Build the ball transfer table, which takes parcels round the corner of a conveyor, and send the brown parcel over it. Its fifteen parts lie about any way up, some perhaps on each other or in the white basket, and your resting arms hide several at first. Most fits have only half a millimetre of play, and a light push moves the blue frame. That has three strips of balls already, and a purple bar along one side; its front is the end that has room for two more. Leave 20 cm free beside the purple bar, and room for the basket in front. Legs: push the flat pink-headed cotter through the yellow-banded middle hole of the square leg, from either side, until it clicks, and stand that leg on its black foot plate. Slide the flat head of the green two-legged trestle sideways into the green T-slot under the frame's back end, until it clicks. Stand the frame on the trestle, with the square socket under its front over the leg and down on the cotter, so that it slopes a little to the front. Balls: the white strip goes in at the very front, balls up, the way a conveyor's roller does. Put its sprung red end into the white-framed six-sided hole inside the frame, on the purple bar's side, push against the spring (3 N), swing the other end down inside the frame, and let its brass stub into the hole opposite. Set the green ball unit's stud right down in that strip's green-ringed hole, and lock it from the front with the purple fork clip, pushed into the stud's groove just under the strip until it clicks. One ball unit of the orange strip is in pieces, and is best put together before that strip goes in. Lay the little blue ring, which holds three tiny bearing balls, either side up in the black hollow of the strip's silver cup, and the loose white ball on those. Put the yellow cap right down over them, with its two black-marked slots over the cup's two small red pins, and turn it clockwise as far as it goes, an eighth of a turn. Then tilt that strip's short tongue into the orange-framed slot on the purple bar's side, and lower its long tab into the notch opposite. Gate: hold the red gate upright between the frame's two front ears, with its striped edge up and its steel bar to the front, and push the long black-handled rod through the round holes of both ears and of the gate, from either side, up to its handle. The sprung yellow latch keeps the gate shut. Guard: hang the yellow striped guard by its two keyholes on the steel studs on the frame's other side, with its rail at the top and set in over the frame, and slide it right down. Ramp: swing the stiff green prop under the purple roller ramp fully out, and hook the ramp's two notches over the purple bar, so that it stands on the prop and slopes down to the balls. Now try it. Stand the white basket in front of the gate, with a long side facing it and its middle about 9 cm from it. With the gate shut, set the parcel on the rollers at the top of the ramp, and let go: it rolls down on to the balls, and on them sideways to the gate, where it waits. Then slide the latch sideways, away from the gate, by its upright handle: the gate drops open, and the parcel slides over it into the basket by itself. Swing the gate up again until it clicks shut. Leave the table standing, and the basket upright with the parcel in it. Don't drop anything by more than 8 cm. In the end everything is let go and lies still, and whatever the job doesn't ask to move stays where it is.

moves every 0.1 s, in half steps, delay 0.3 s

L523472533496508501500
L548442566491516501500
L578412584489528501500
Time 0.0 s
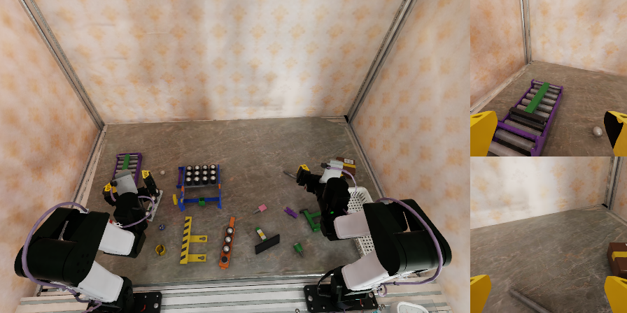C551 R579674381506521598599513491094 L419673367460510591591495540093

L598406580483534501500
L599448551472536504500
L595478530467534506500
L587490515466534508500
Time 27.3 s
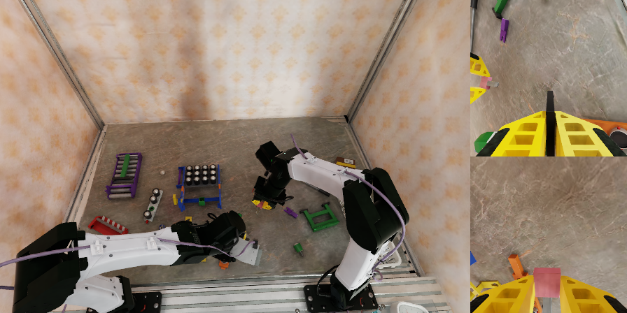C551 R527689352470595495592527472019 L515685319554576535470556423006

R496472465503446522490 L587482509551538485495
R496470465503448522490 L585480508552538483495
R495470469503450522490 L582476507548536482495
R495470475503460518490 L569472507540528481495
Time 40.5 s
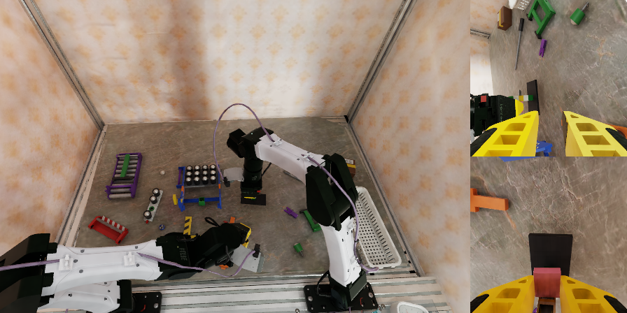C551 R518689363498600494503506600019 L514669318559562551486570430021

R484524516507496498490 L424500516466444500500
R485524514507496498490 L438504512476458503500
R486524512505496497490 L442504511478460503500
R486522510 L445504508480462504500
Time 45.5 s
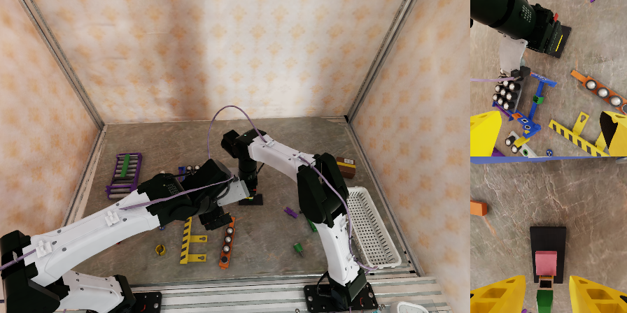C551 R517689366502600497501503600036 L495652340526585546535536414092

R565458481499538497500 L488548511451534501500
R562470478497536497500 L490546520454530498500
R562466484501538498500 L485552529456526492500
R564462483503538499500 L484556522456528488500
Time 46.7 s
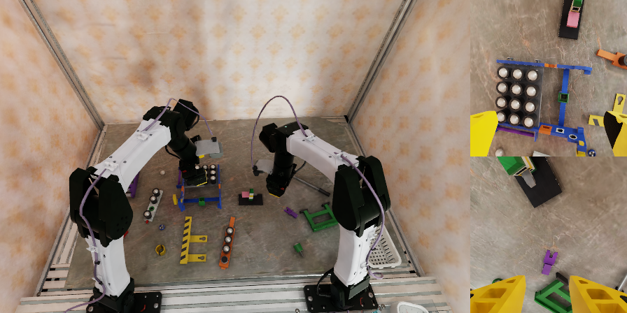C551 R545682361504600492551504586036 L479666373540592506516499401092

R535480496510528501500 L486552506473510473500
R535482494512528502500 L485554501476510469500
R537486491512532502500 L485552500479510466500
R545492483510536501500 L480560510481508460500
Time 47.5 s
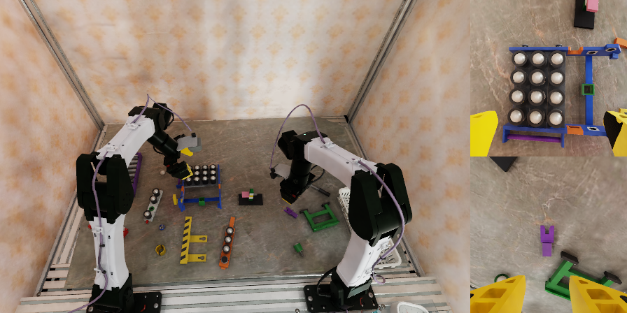C551 R556685356504600491571503570036 L467676383556583498512490401092

R532492491511528499500 L488560505488502467500
R533500488513532500500 L502544492485504474500
R535506484513534500500 L524520485488506477500
R541510477511536499500 L533510481490506480500
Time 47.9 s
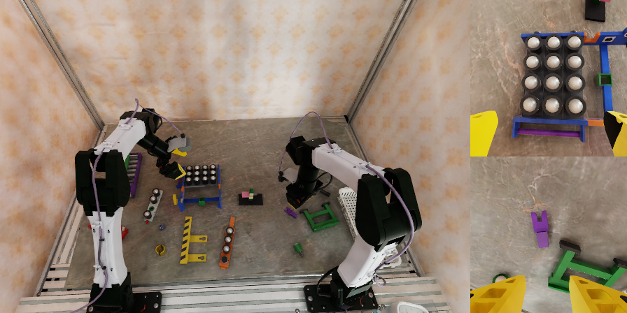C551 R562688352504599490581502558036 L459685388565576499512489401092

R534504486513532500500 L532514479487506481500
R525502493513528500500 L530516478486504483500
R520500496513524500500 L526516479486504485500
R518496497513520500500 L519514479487502489500
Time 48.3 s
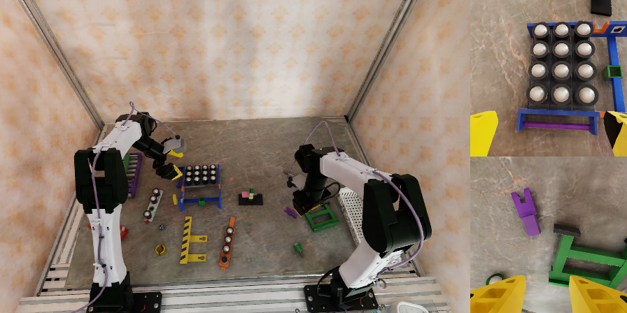C551 R567692348504599489588502548036 L458685389566575500511490401092

R515494499513518500500 L510510482488502492500
R515492500513516500500 L504504482490500497500
R515492500511516499500 L500504485492500499500
R515494500511514499500 L499504489494500500500
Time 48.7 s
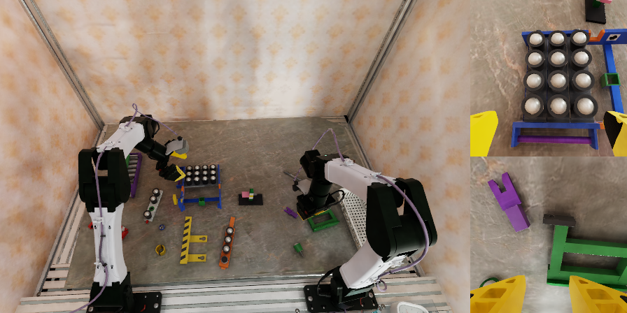C551 R570695345503599489592501538036 L461687388571570497508487401092

R513492500511514499500 L497500495
R510488503511510499500
R508484507511508499500
R505482510511508499500
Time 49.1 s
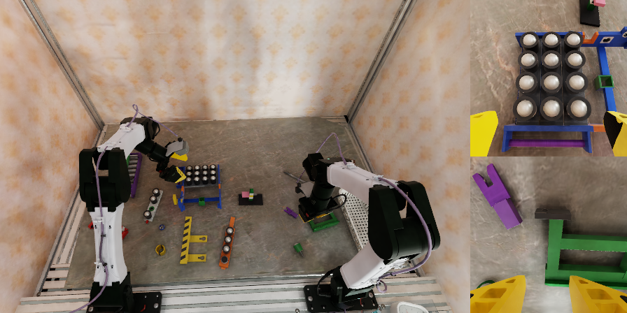C551 R572697344503599490594501534036 L461687386572569494508483402092

R506482508509506499500
R506482508509506499500
R506482508509506499500 L499500504
R505486506509506499500 L499498504
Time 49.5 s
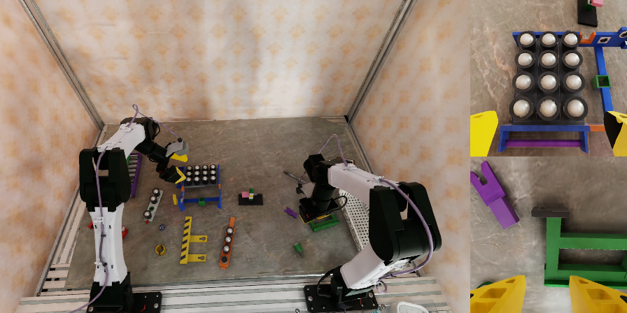C551 R572697343503599490595500532036 L461687385572569493508482402092

R503490503504504499500 L499498504
L499498504
L499498504
L499498504
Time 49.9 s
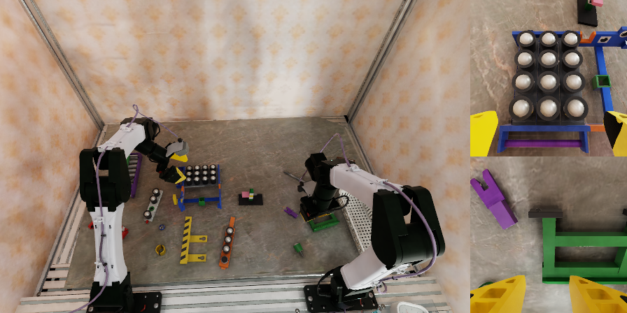C551 R573695344503600494595499530036 L461687385572569493508482402092

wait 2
R501514498499498502500 L504506501
R501526496 L508510501
R499534496501498503500 L510514501
R496534499503496505500 L513518500
R496528505505496506500 L513520498
R496522507503496505500 L512522495
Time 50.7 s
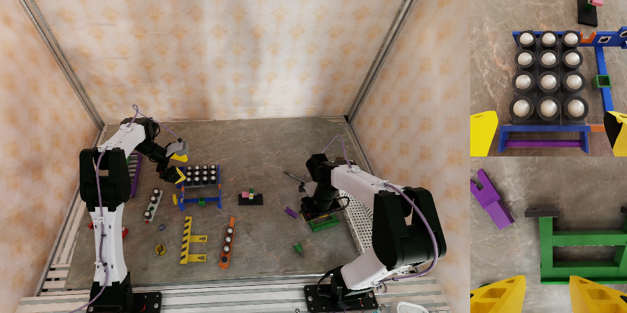C551 R573697343503600494596499529036 L462688386572569493508483402092

R494518506503496503500 L511524497
R492518504501494503500 L513526498
R494520500499494504500 L513526500
R494518500499494504500 L511522499
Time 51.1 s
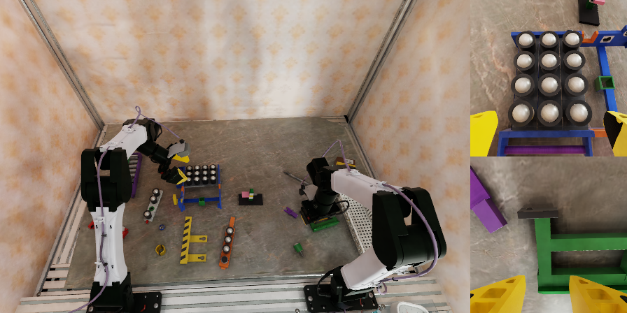C551 R574699343503600496596498528036 L463689386572569493507483402092

R492516499497494503500 L509518499
R494514498497494503500 L507516498
R492514498497494503500 L505514497
R492514498497494503500 L505514497
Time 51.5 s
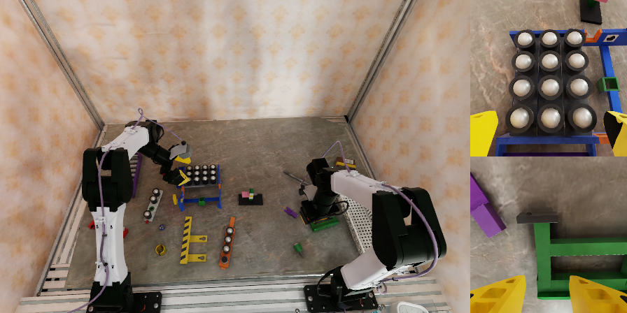C551 R574700344503600497596498528036 L464691386572569494507484402092

R492514498497494503500 L506514495
R494512498497496503500 L505512497
R496508499 L503506499
R496504499
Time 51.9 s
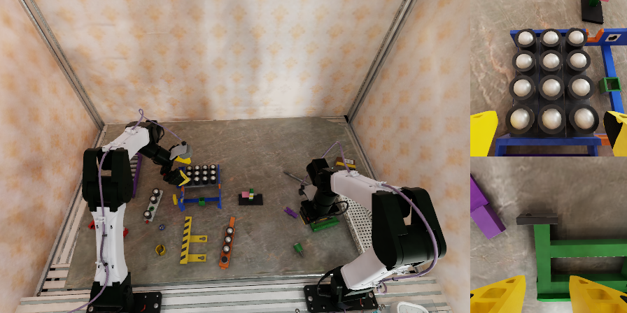C551 R574701344503600497596498529036 L464692386572569494507483402092

R496500499
R496500499
hold
L503504499
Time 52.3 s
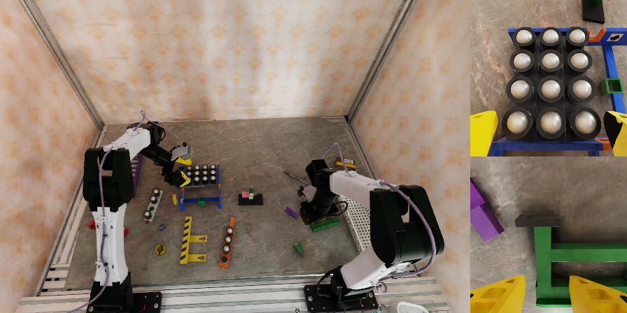C551 R574702344503600497595498530036 L465693385572570494508483402092

L507508498
L509510499
L513510500
L515510500
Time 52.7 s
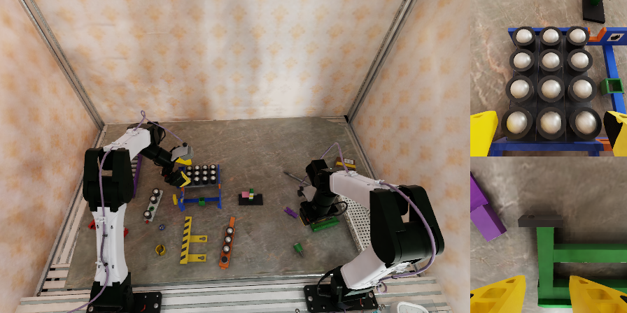C551 R573702344502600496595499530036 L465693385572570494508483402092

L512508502
L508506502
L505502504
hold
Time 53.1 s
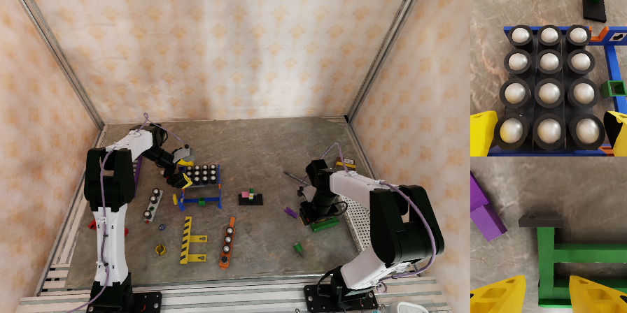C551 R573702344502600496595499530036 L467695385572570493508482402092

hold
R501506498 L506504500
R501510498 L511508499
R501514498 L515512499
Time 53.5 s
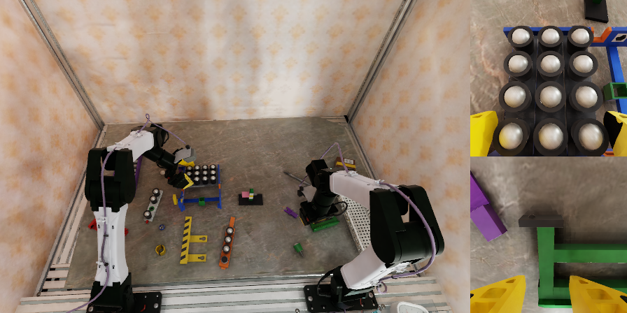C551 R573702344502600496595499530036 L467695385572570494508483402092

R500512500 L513510500
R499514502 L506506502
R499516502 L501502504
R499518502
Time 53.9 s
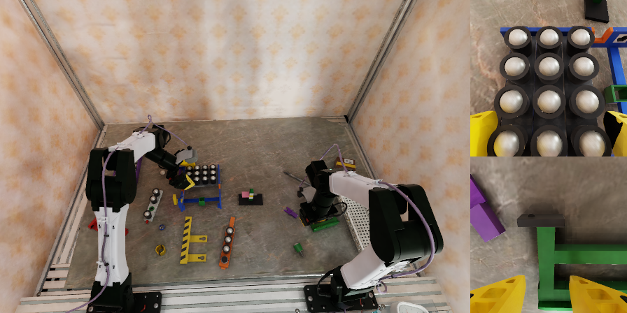C551 R573703343502600495595500530036 L469697384571570493508482402092

R499514502
R501508504
R501504503
hold
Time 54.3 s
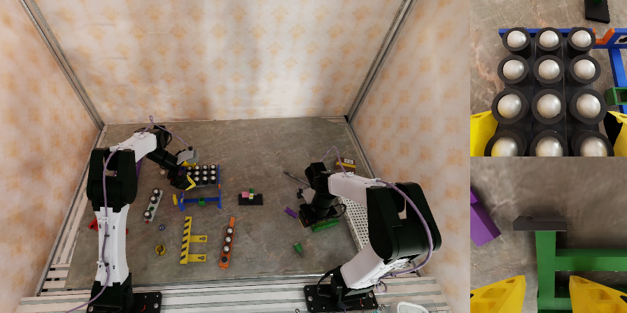C551 R573705343502600495595500530036 L469697385571570493508483402092

hold
hold
hold
hold
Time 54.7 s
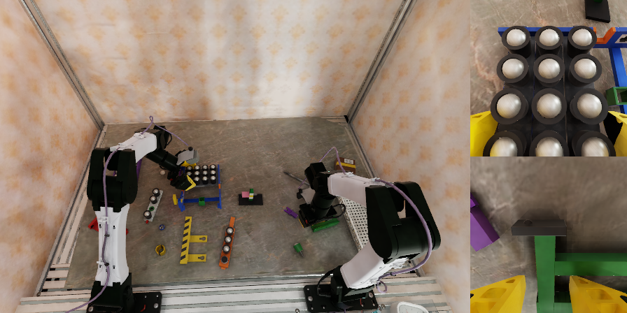C551 R573705343502600496595500530036 L469697384571570493508482402092

hold
hold
hold
hold
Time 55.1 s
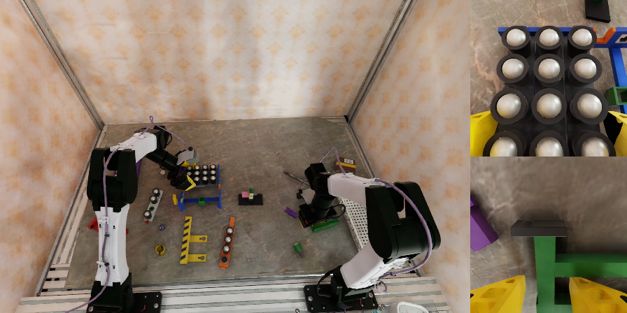C551 R573706343502600496595500530036 L469697384571570493508482402092

hold
R500500500500500500464 L501498503500500500460
R500500500500500500464 L501498503500500500460
R500500500500500500486 L499498502500500500460
R500500500500500500489 L499498502500500500460
R500500500500500500489 L500498500500500500460
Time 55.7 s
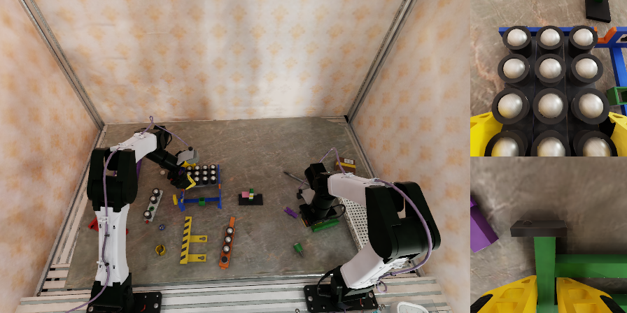C551 R573706343502600496595500530013 L469697385571570493508482402083

R500500500500500500489
R500484500 L500480500
R499468502 L500464500
R500438500 L501434498
R500408500 L502406494
R498416506 L507410492
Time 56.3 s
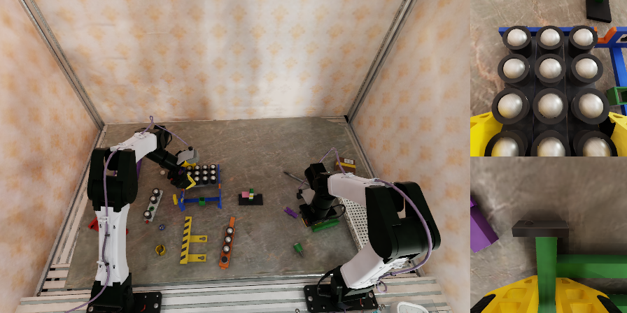C551 R573706343502600496595500530012 L469697385571570494508483402083

R499440502 L510420488499500491490
R501470490 L513434485499500489490
R501478490 L513440485499500489490
R501478498 L514438490502500488490
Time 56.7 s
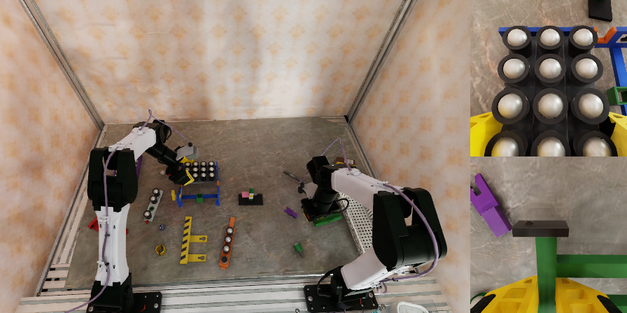C551 R573697345501600498595499530012 L468693386568573493509483402083

R500478500 L515438492502500486490
R499480504 L514440496504500487490
R500484506 L513442498506500487490
R499490504 L513450500508500488490
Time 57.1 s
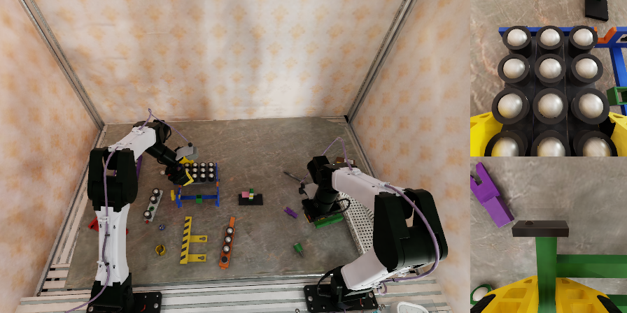C551 R573696343502600494595500530012 L467693385567574491509480402083

R499496502 L510464503505500491490
L508484502502500494490
L502504501
L501514498
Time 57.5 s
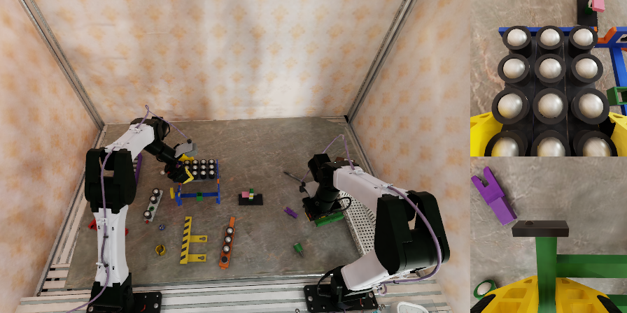C551 R573694343502600496595500530012 L468687385570571492508482402083

L498514499
L498514499
L498514499
L498514499
L499514497
L498514499
L498512499
L498512499
L507502485512506510490
L514492471524512518490
L522478459536516526490
L524446464551520531490
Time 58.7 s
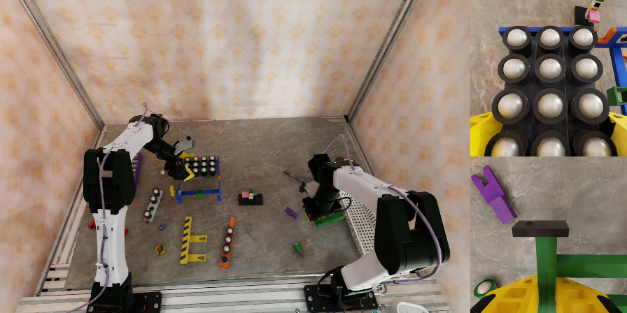C551 R573694343502600496595500530012 L469684385571570493508483402083

L522426478562520530490
L517428486564518529490
L510444488561516532490
L508456488561516534490
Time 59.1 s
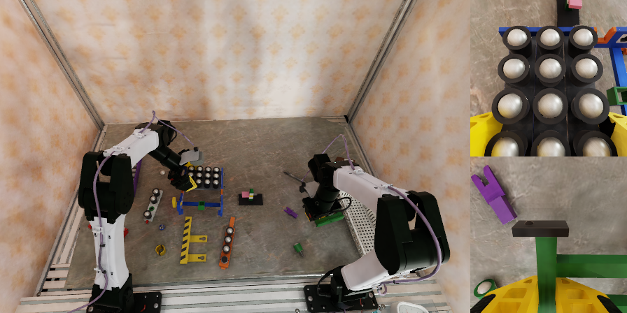C551 R573694343502600496595500530012 L473685375563577492501489401083

L507458490560516536490
L508452496564516535490
L508444502567514534490
L507442504569512535490
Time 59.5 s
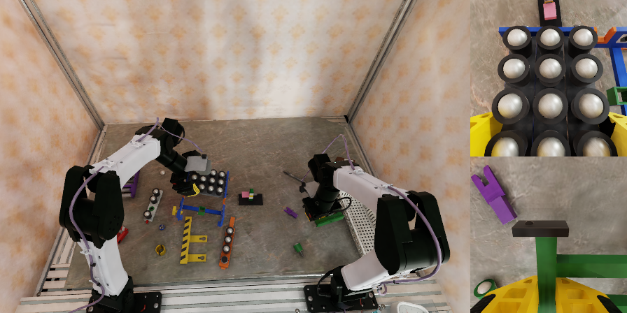C551 R573694343502600496595500530012 L478677365552586503488510401083

R475484513501500511490 L505444512567510532490
R450470524502500520490 L504446520564508529490
R436462528502502528490 L499448529561504526490
R426464516494502532490 L500446534564502524490
